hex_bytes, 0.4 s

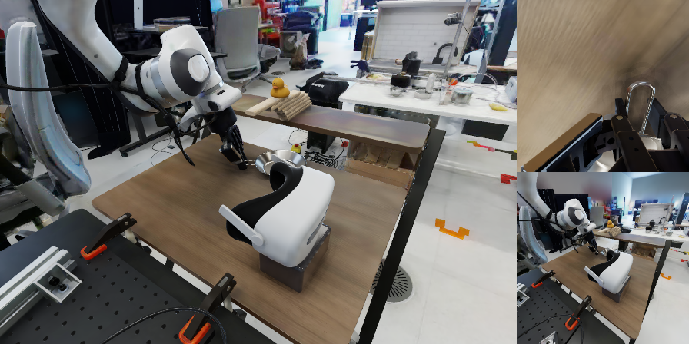R -58 382 629, 34 94 -2, 4 1 100, 24. Camera 404, -2 55 84, 100 4 0

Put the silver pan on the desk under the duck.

8007F97FD800800800FFF
